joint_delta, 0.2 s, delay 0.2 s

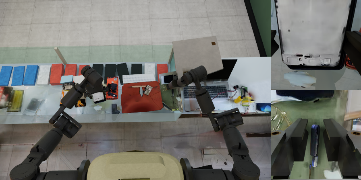R joints -45 79 64 -81 24 103 20, 550 -246 24, 27 3 -96, 10 -100 0, 19. L joints -134 -97 132 -71 -25 108 -60, 504 235 11, -1 0 -100, 26 -96 0, 75. Camera 27 -2 1254, 38 0 -92, -1 -100 0

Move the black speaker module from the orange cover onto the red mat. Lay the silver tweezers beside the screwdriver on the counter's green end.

R505501501499501507501513 L496500498493498508500502
